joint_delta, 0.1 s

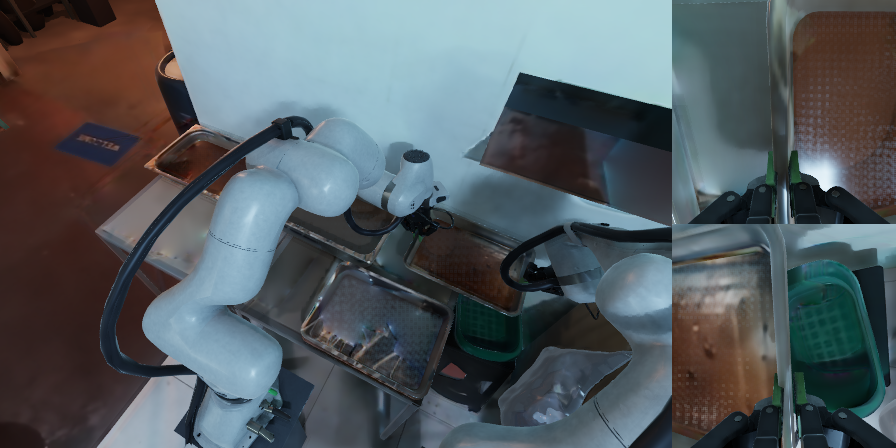R joints -22 39 15 -114 35 155 -37, 626 -298 102, 20 37 -91, -3 -92 -38, 12. L joints 0 45 -17 -103 4 150 -11, 637 46 101, 4 -19 -98, -3 -98 19, 13. Camera -90 -27 1066, 53 28 -80, 46 -89 0

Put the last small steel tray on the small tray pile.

R476383534373540501484488 L537378476354481517510487
